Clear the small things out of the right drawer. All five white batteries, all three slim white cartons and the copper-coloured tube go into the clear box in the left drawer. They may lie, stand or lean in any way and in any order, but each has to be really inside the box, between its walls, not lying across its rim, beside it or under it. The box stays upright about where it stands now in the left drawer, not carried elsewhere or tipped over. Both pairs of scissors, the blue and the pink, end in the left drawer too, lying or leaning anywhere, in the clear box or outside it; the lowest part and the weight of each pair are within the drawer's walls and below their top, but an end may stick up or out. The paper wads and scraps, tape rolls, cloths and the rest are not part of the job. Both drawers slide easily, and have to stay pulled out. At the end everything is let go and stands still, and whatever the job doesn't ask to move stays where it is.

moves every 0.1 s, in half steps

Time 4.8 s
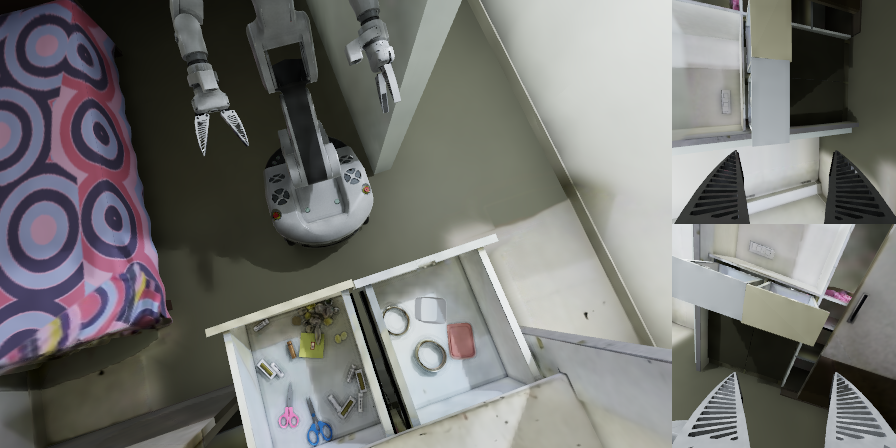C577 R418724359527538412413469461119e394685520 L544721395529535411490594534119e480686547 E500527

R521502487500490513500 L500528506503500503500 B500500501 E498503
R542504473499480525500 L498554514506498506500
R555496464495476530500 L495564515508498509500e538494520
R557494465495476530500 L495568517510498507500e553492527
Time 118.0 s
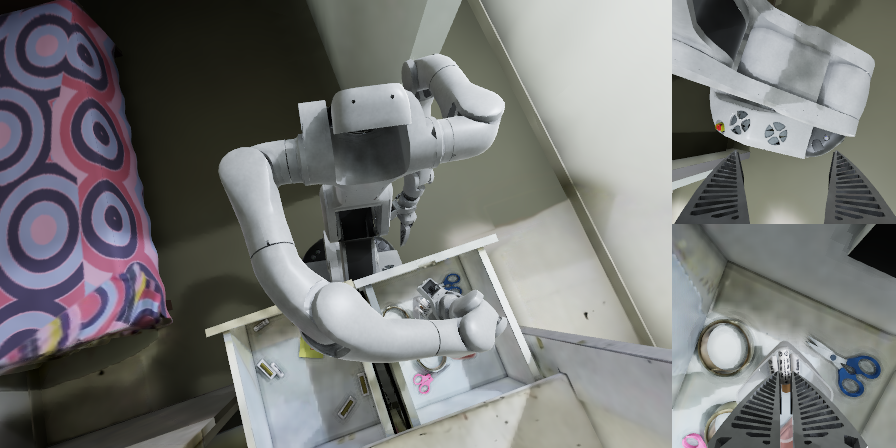C577 R572753243500600501574500567013e496643240 L563835318491592461456531584119e570685400 E500527

R500498500500500500506
R505452495498500498505
R510406489
R490398484497500495500
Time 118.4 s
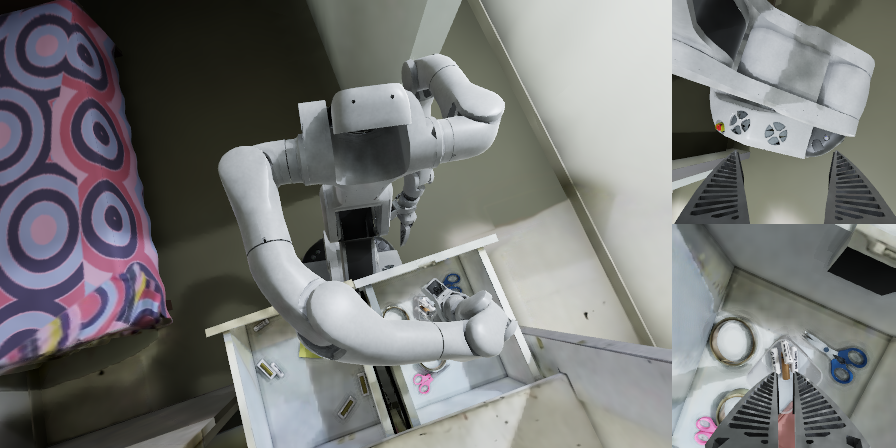C577 R573742242501600500574500567019e493637239 L563835318491592461456531584119e570685400 E500527

R469410479493498493500
R456428481493498491500
R455442479494496489500
R449452476491496491500
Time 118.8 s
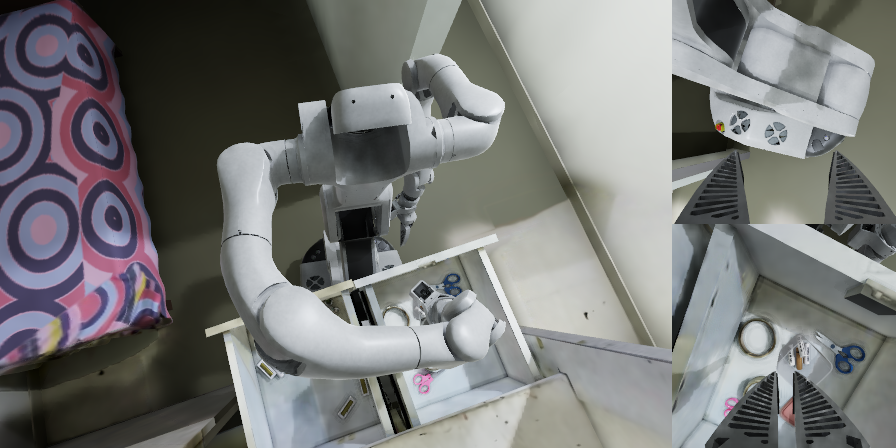C577 R564729238506600495572499569019e480625236 L563835318491592461456531584119e570685400 E500527

R447454476491498491500e419442498
R445458475489498490500e417450501
R439464473489498492500
R437472474491498493500
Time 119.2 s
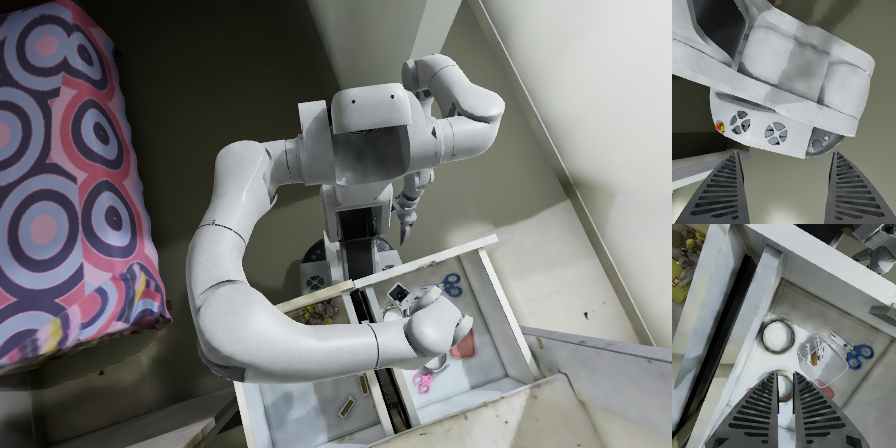C577 R554723234512599489571499571019e466617236 L563835318491592461456531584119e570685400 E500527

R435476474491498495500
R435480476492498497500
R435484476492498497500
R431490475492498497500e419512512
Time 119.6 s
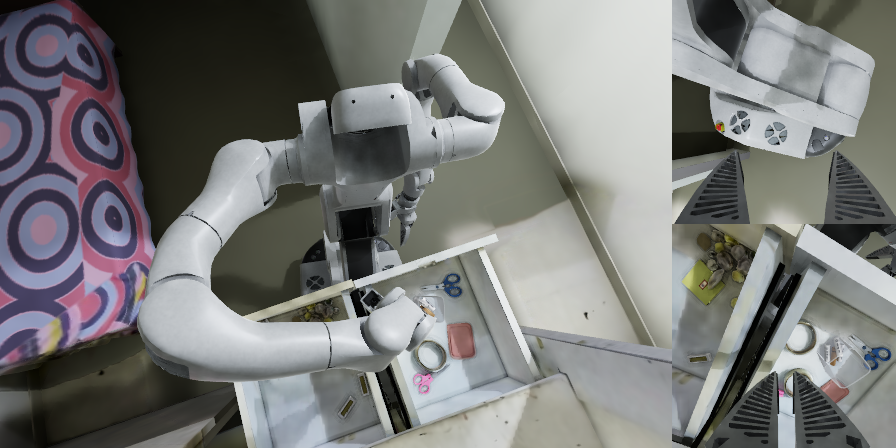C577 R540719227516597482570502572019e448615238 L563835318491592461456531584119e570685400 E500527

R431494477494496499500e421520512
R432500480494496499500
R432504482494498499500
R430506481496498501500
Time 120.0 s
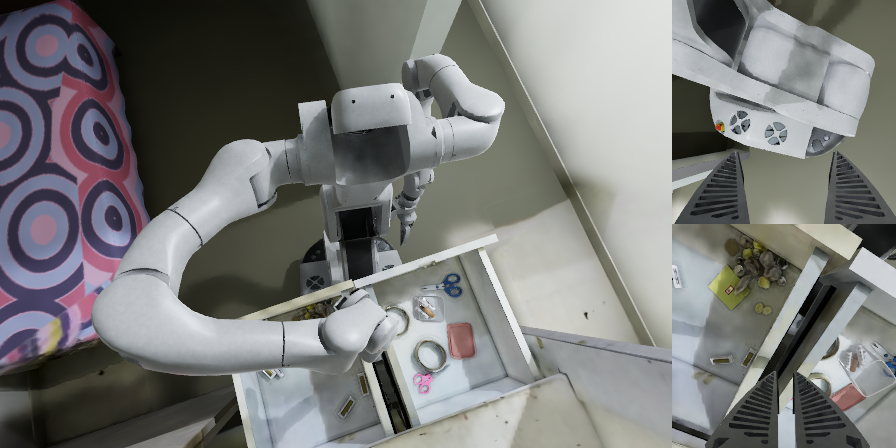C577 R527719221517596477569506573019e434618241 L563835318491592461456531584119e570685400 E500527

R432506480495496503500
R432508480
R434510482499498504500
R434512482499498504500
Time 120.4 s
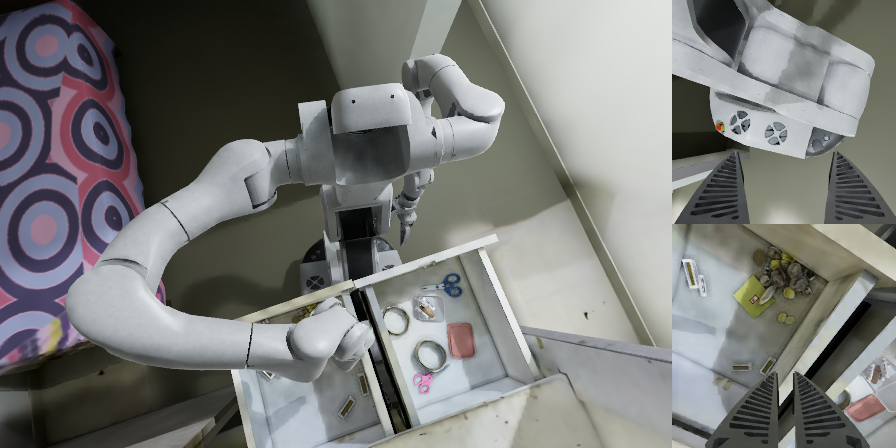C577 R515720217515596475567509573019e424621245 L563835318491592461456531584119e570685400 E500527

R434516482499496504500e454540521
R434518482501496504500e459542520
R434522484503498507500
R436522482503498505500
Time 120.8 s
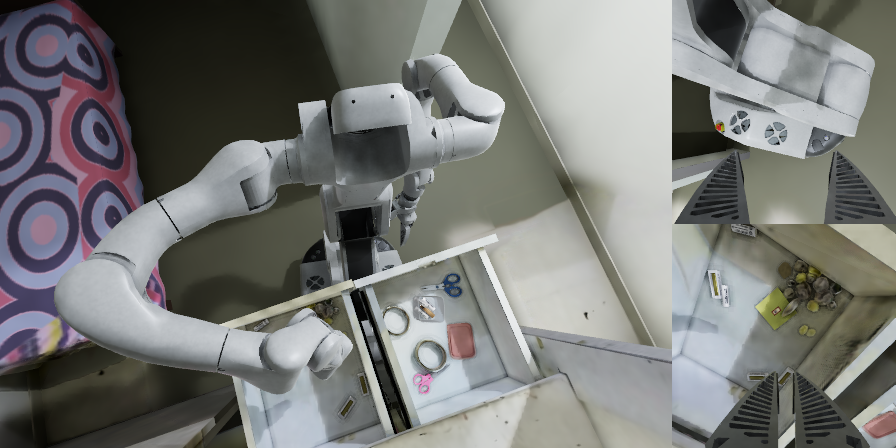C577 R501723211512596474565512575019e416629250 L563835318491592461456531584119e570685400 E500527

R434526482505496505500
R434530484507498505500
R436530484507498505500
R435530486507498505500
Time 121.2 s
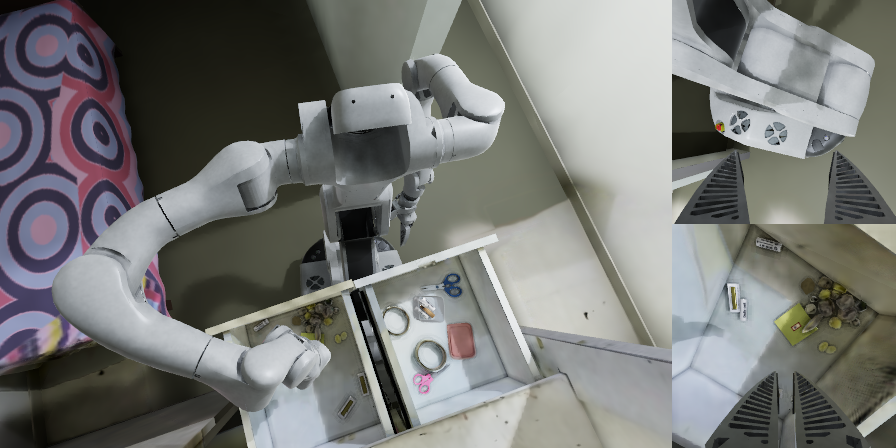C577 R489728207510597477564512576019e411633253 L563835318491592461456531584119e570685400 E500527

R438530484507496505500
R438530484510496503500
R437530486512498504500
R437532486512498504500
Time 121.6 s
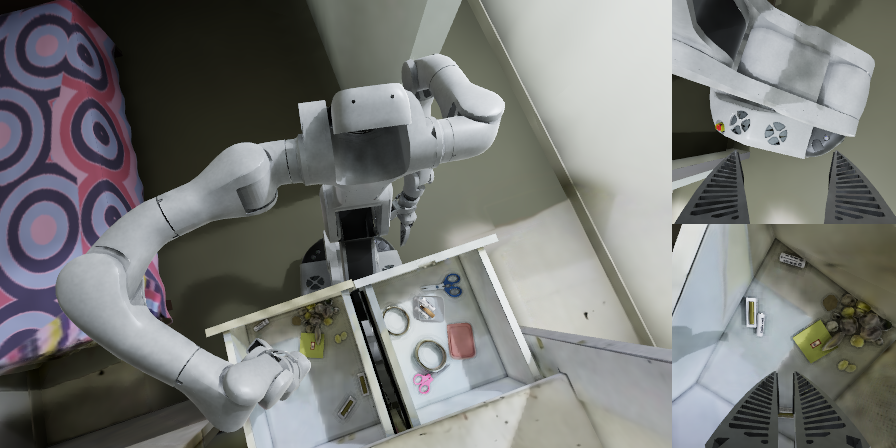C577 R475734201507598482561509578019e409639255 L563835318491592461456531584119e570685400 E500527

R439532487512498504500
R462522500510498502500
R467518501508498501500e495492507
R462518494508498501500e495486507
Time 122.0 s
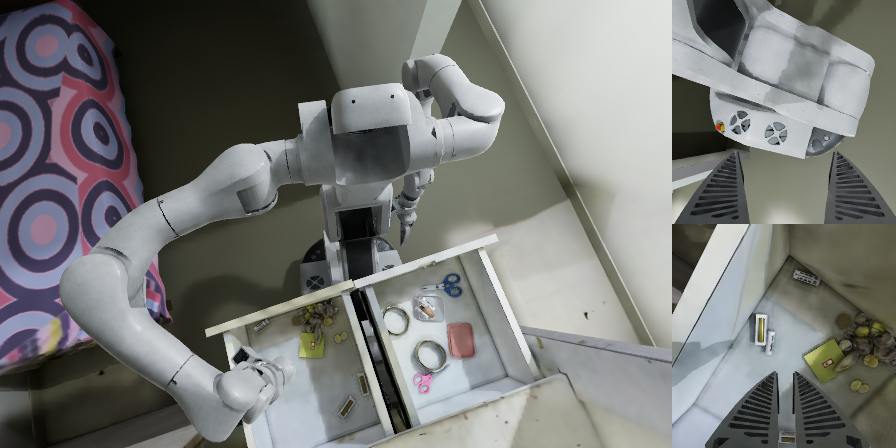C577 R467740200506599489560506580019e408641256 L563835318491592461456531584119e570685400 E500527

R470506481
R483502489502500498500
R488512498
R490520500504500501500e502482500
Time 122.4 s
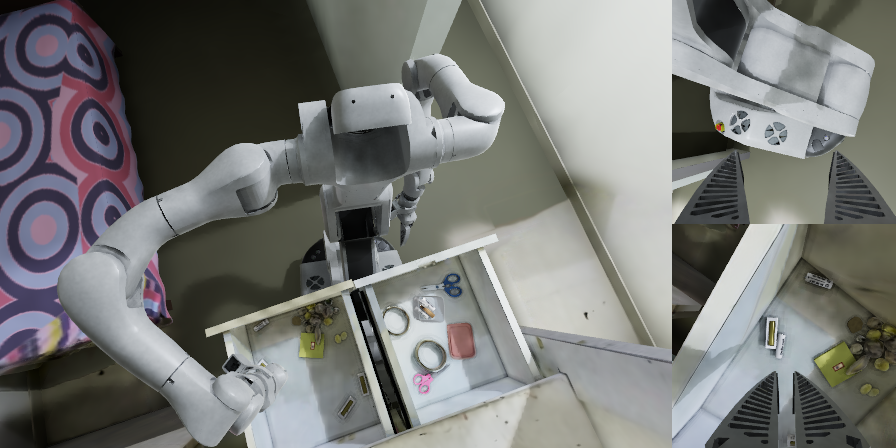C577 R462742198506599491560504580019e407641257 L563835318491592461456531584119e570685400 E500527

R491522503e502476498
R500500484
R500502490500498498500
R496508499
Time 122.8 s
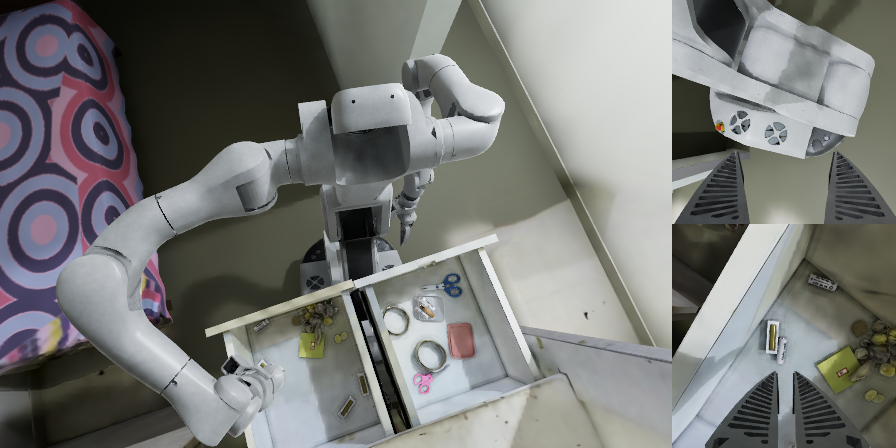C577 R461744196507599491559503580019e407638257 L563835318491592461456531584119e570685400 E500527

R496510501e502482500
R497512504e504476499
R505498493
R505496497
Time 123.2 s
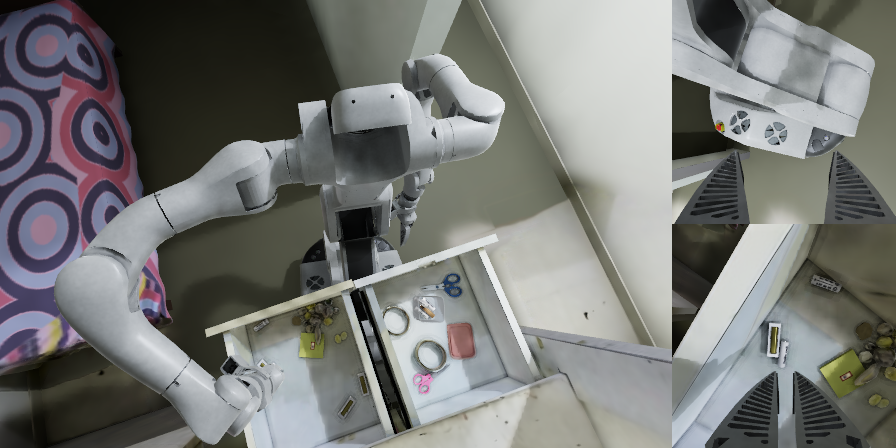C577 R460747196507599492559503580019e408636257 L563835318491592461456531584119e570685400 E500527

hold
hold
hold
hold
R498512500502484500518
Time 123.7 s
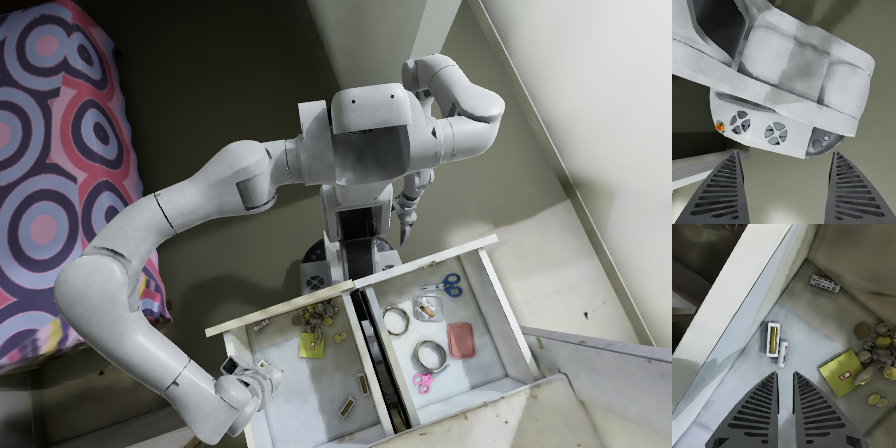C577 R460747196507599492558502582023e408636257 L563835318491592461456531584119e570685400 E500527

R496524499502468502518
R501530504502462502510
R503528505502460500500
R506532501500476498500
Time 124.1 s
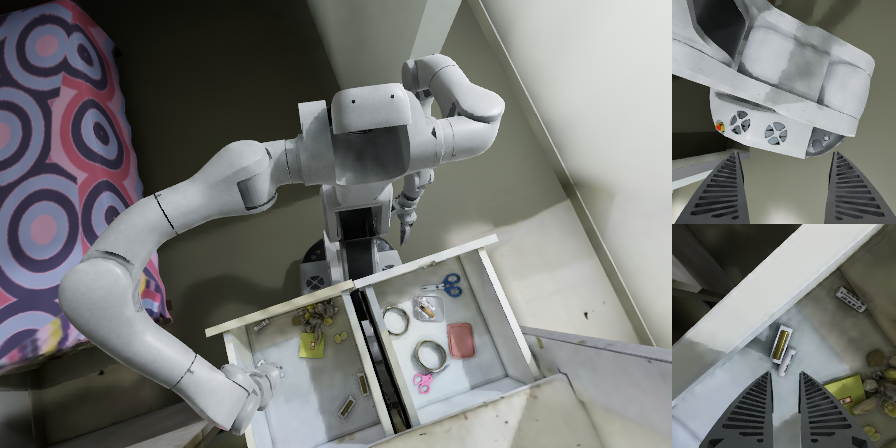C577 R459753196507600495536502593036e408636257 L563835318491592461456531584119e570685400 E500527

R508534499500490498500
R502536502
R499530504
R500526502
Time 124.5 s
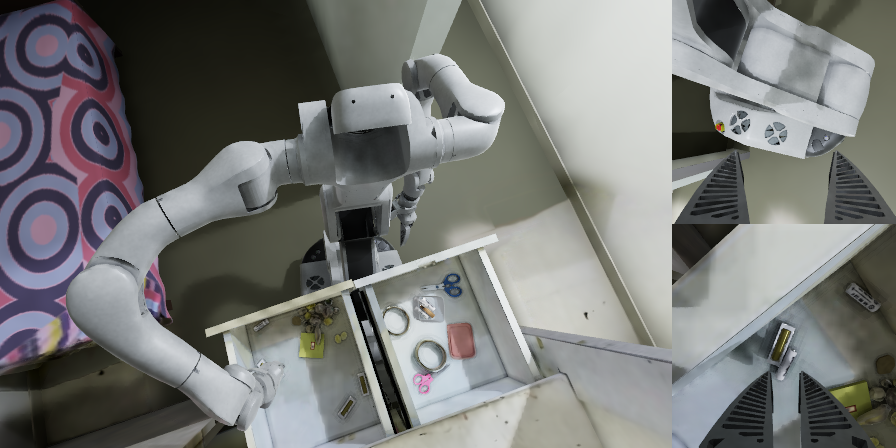C577 R459758195508600495533502594036e408638256 L563835318491592461456531584119e570685400 E500527

R500522502
R502516502
R502514502
R502512500
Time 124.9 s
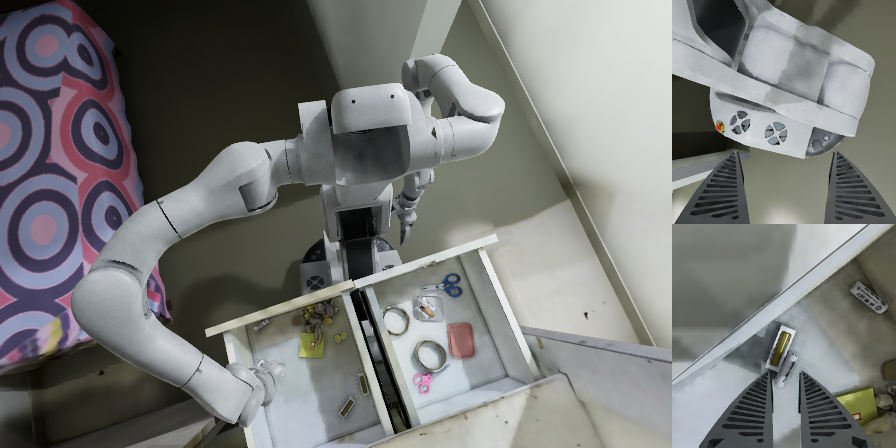C577 R459761196507600495533502594036e409639255 L563835318491592461456531584119e570685400 E500527

R504512501
R504512501
R504508501
R504504501
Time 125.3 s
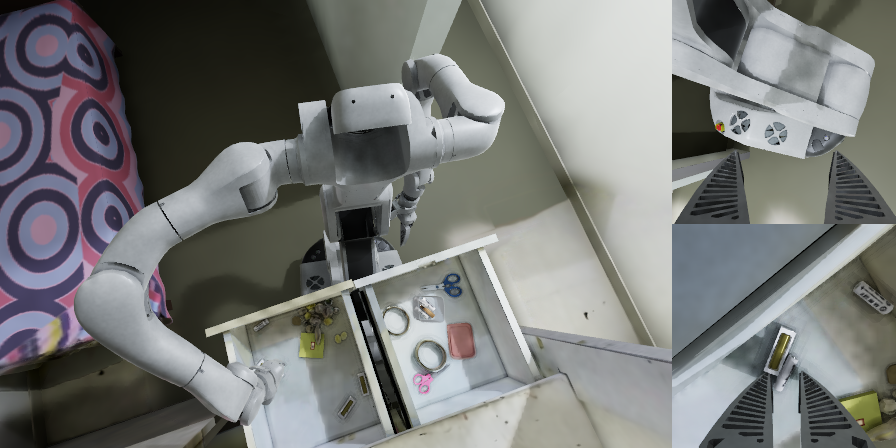C577 R459764196507600495533502594036e409640255 L563835318491592461456531584119e570685400 E500527

R504500499
R504500499
R506500501
R504500501
hold
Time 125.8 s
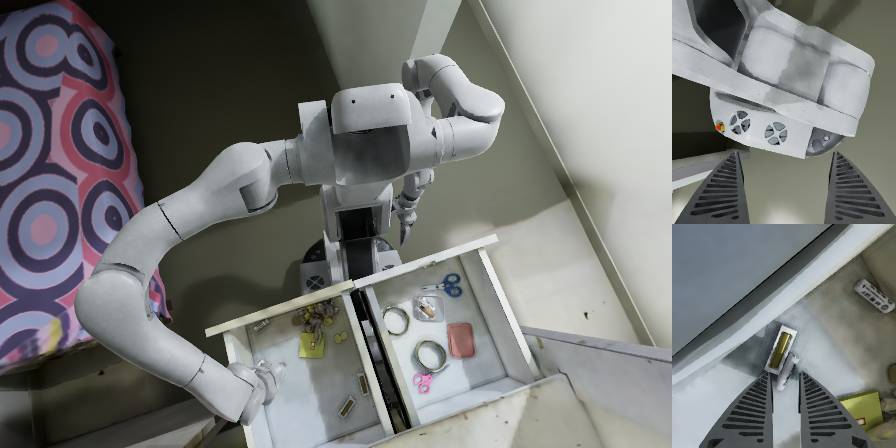C577 R459764195507600495533502594036e409640255 L563835318491592461456531584119e570685400 E500527

hold
hold
R502500500500500500464
R502500500500500500464
R500500500500500500484
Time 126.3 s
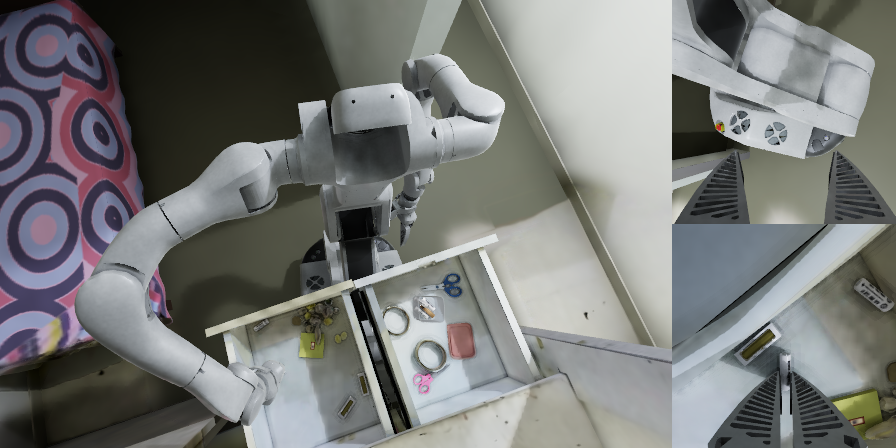C577 R459764195508600495533502594012e409640255 L563835318491592461456531584119e570685400 E500527

R498500500500500500489
R498500500500500500489
R500500500500500500489
R507452505
R513406510
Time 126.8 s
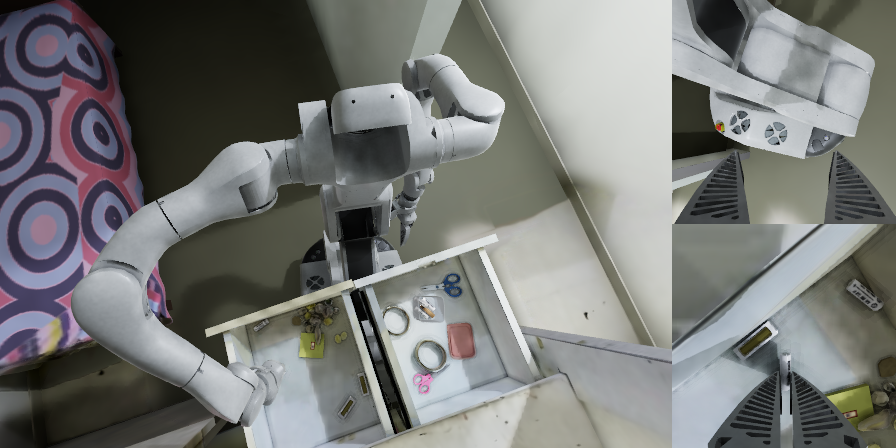C577 R460759197508600496533501595012e409638255 L563835318491592461456531584119e570685400 E500527

R538392516498506500490
R564398520498508500490
R569408527500508502490
R568412529499508504490
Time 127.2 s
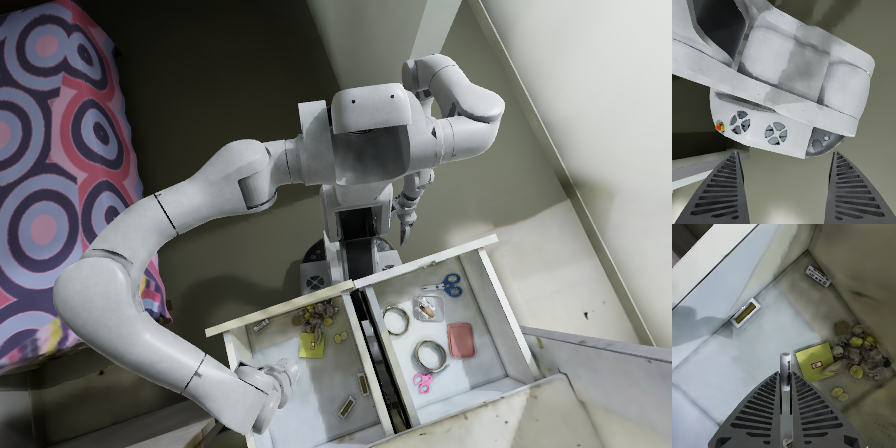C577 R474738202509600495539501592012e412629253 L563835318491592461456531584119e570685400 E500527

R565416528499506504490
R561418525500506502490
R552430518500506502490e544426491
R545442513497506504490e545418497
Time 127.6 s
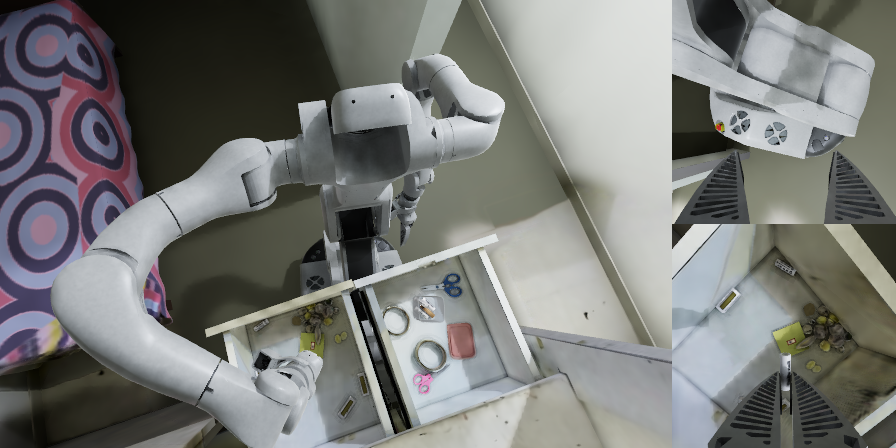C577 R487724209508600497543499590012e420619249 L563835318491592461456531584119e570685400 E500527

R554448506496508501490
R555456510496508501490
R556470515498508502490
R560476517498506502490e558438503
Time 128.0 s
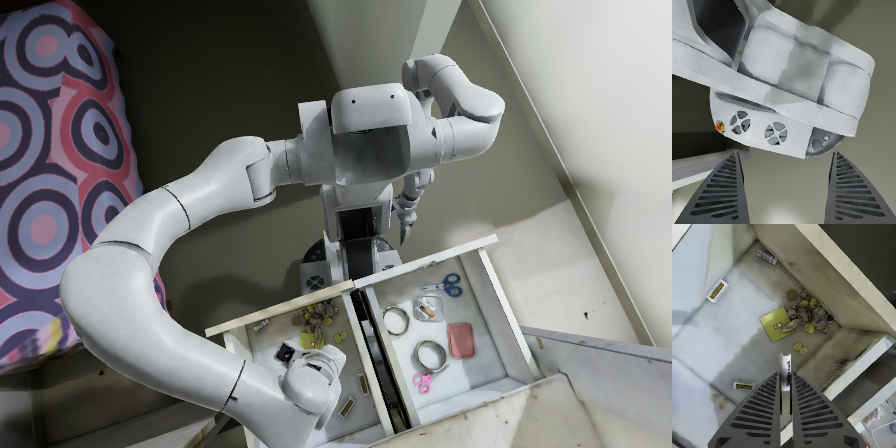C577 R499717213508600496549500587012e430608248 L563835318491592461456531584119e570685400 E500527

R562486518498506502490e562440503
R565488514496508501490
R562496518498508502490
R562500518498508502490
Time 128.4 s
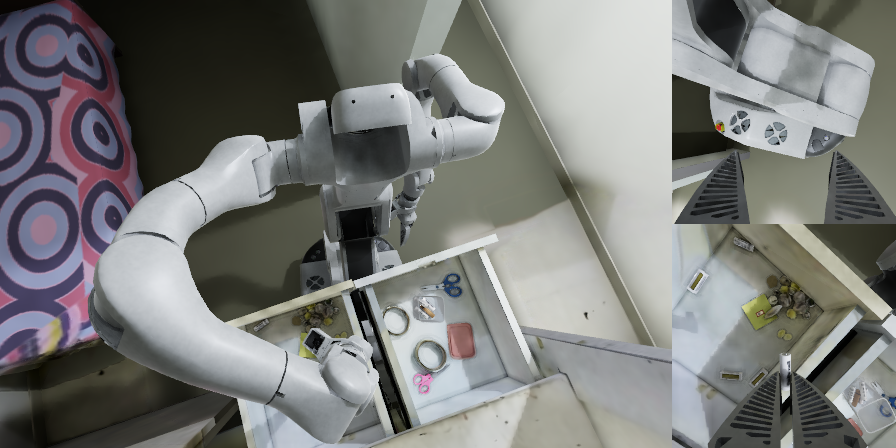C577 R513715218507600496553500584012e442599248 L563835318491592461456531584119e570685400 E500527

R562504520498508502490
R562506520498508502490
R562510520500508502490
R564512520500506500490
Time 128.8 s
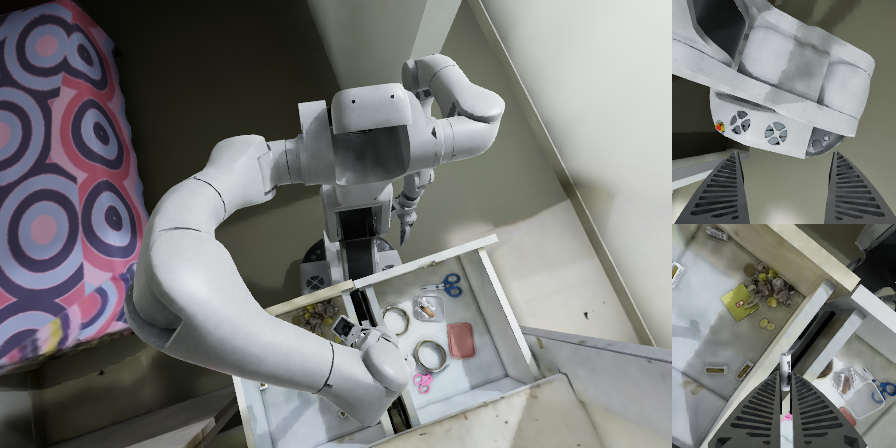C577 R526717223507600495559500581012e455595248 L563835318491592461456531584119e570685400 E500527

R564516520498506500490e556504492
R565518524498508502490
R565520524500508502490
R565520524500506500490
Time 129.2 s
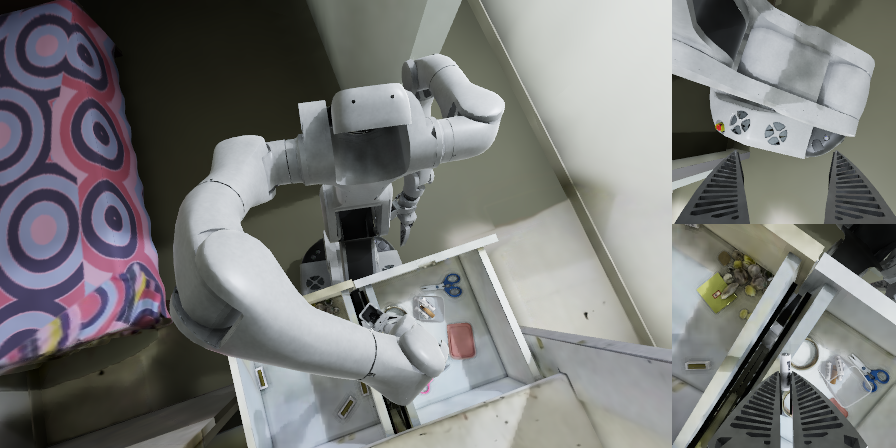C577 R539720228506600495563500578012e466596247 L563835318491592461456531584119e570685400 E500527

R565520524500506500490
R565520524500508500490
R565520524500508500490e554526494
R565520524500506500490e552532492
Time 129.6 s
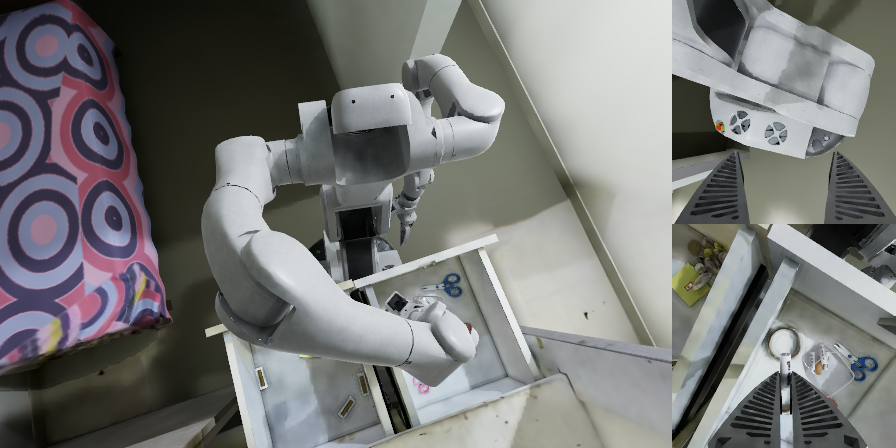C577 R551723232506600494567500574012e476598247 L563835318491592461456531584119e570685400 E500527

R565524526500508500490
R565522526500508500490
R540514516
R534512513500502500490e522536487
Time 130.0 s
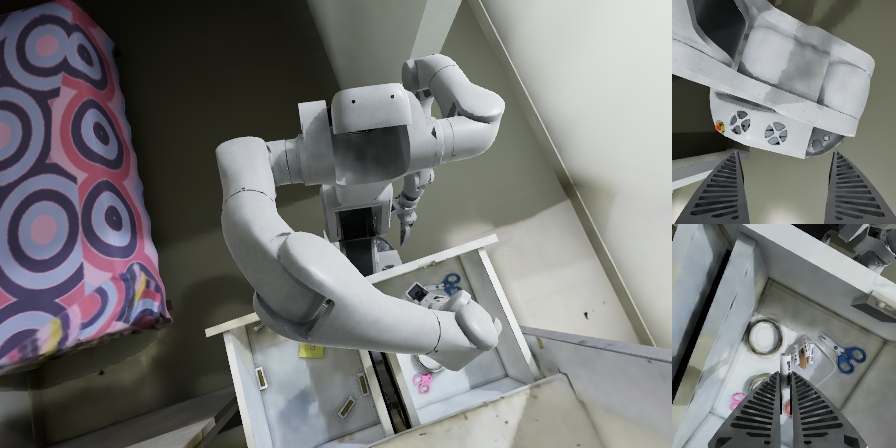C577 R562726237506600495570499571012e486603247 L563835318491592461456531584119e570685400 E500527

R538512516500504500490e521544485
R538514518502506500490
R524510512
R519512509
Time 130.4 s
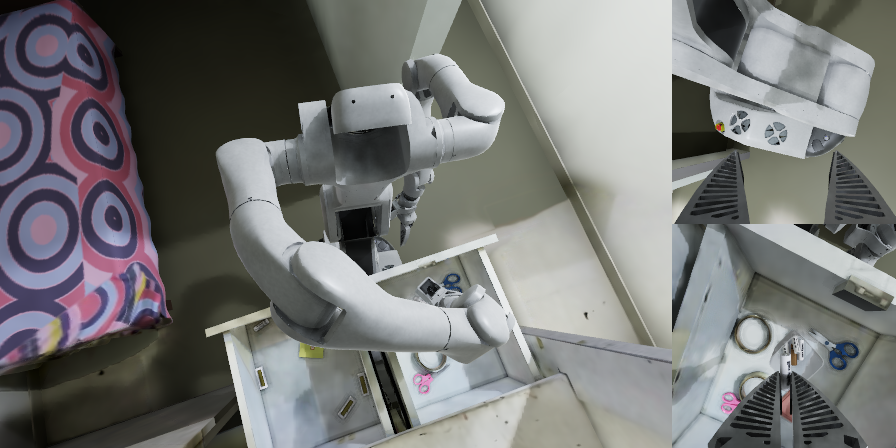C577 R569729240506600494572500569012e490609246 L563835318491592461456531584119e570685400 E500527

R517516507500502500490e506534487
R515514506e503540482
R510514502
R508512499
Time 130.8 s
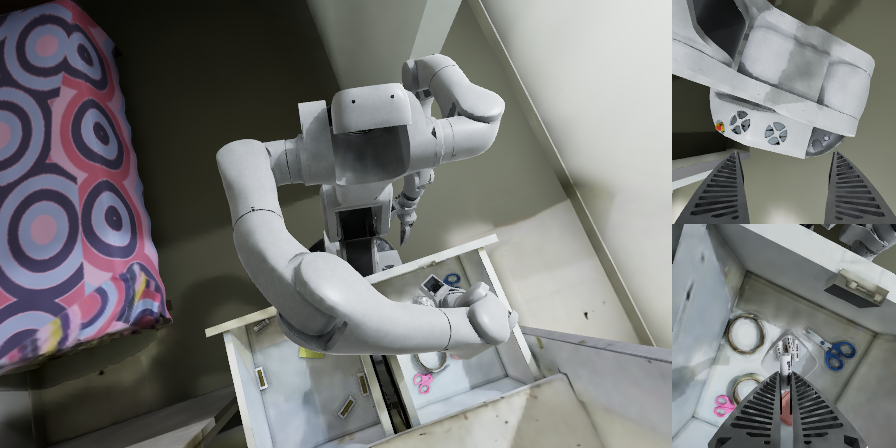C577 R572731241506600495573499569012e491615244 L563835318491592461456531584119e570685400 E500527

R508508499
R508508499498502500490e500526490
R508508499e498532488
R506512501
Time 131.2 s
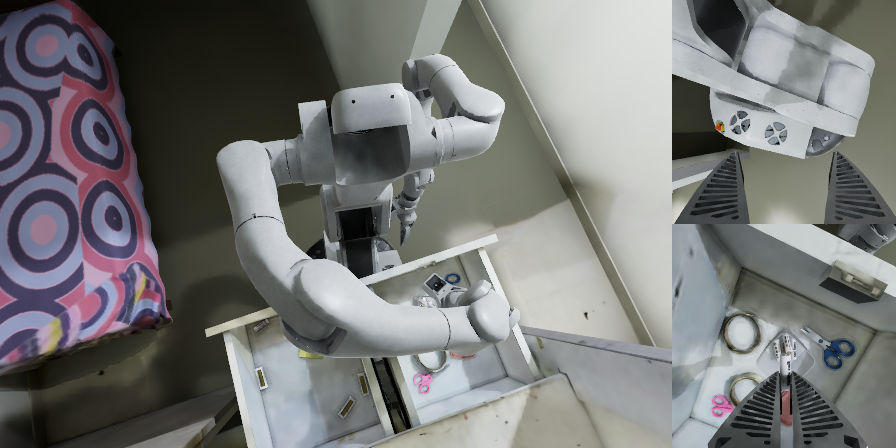C577 R573733242506600494573499568012e492619242 L563835318491592461456531584119e570685400 E500527

R504506501
R503502496
R503500496e499510496
R501500496e499510496
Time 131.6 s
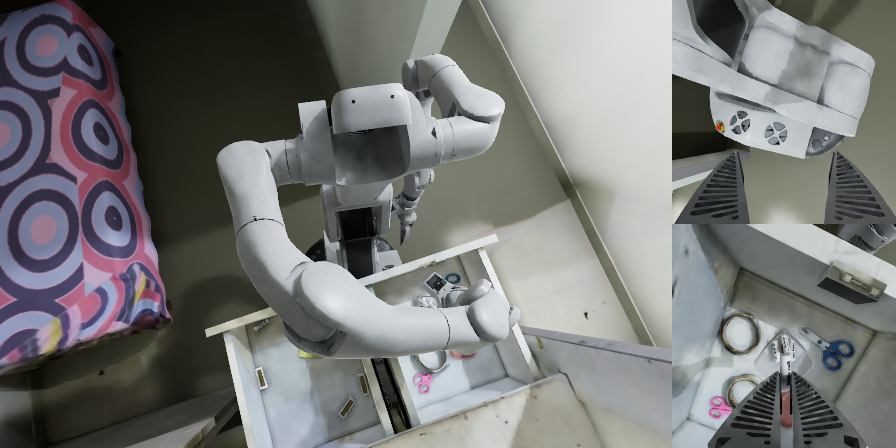C577 R574733242506600495573499568012e492620242 L563835318491592461456531584119e570685400 E500527

R501500494
R501500494
hold
hold
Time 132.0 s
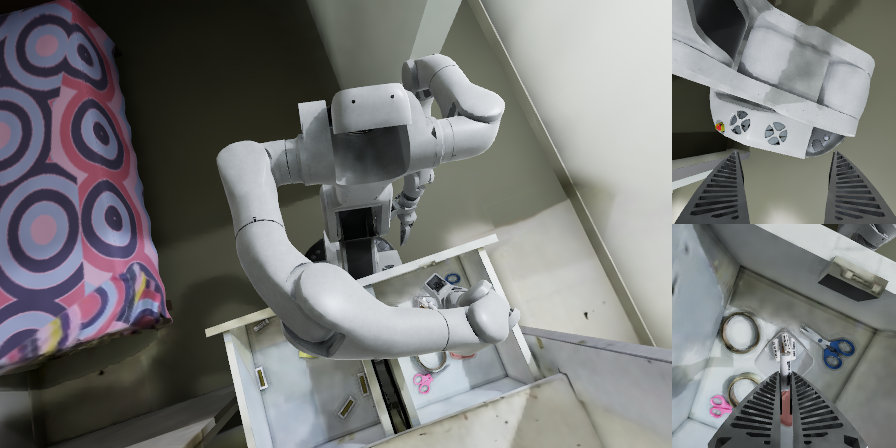C577 R574733242506600494574500568012e492621241 L563835318491592461456531584119e570685400 E500527

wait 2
R495526503500496500490
R493550505500492500490
R491560509
R494554511e496554485
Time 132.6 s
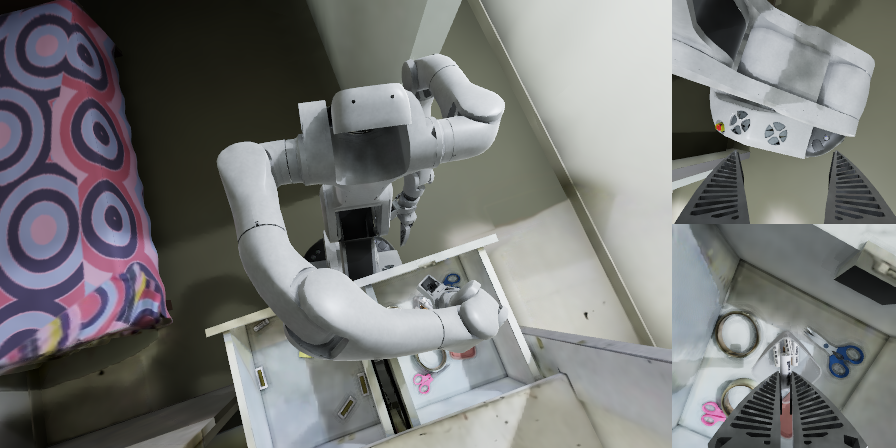C577 R573742241506600493571500571012e492625240 L563835318491592461456531584119e570685400 E500527

R497544510e494556485
R498528510
R499520506
R499520504
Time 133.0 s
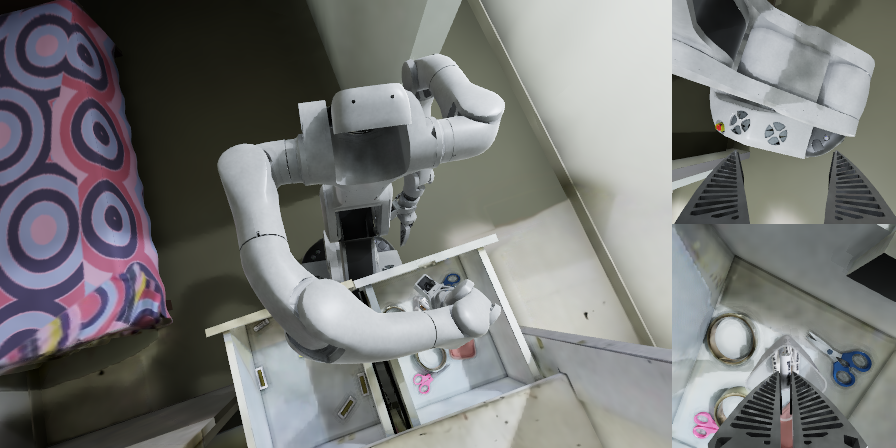C577 R573747242506600494571500570012e491632238 L563835318491592461456531584119e570685400 E500527

R497522504e495530493
R495520503e495532493
R499514508
R499512506
